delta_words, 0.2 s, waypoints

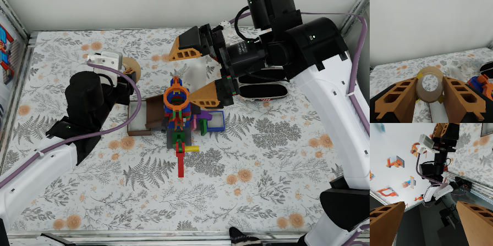R -4 450 297, -94 31 -16, 34 89 -31, 92. L -172 622 435, 19 32 93, 98 2 -21, 40. Camera 845, -1 91 42, 100 1 0

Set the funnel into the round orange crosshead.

R right 0 tipaway 0 open 1 L right 23 up 50 near 43 tipaway 16 cw 6 tipright 2 close 12
